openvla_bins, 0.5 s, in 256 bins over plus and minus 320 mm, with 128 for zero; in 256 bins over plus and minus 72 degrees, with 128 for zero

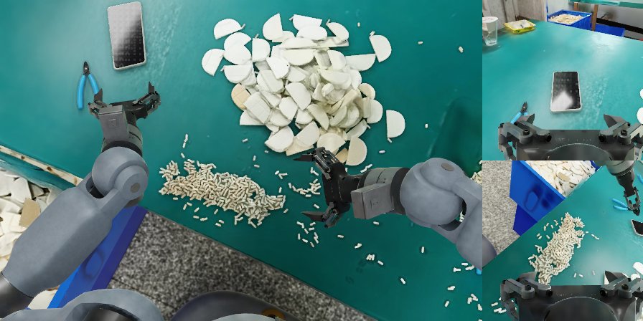R 110 50 1028, -61 0 79, -17 -98 -13, 102. L -253 -164 1163, -13 -64 76, 99 -15 5, 103. Camera 1179, 0 -29 -96

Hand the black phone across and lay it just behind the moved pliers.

done
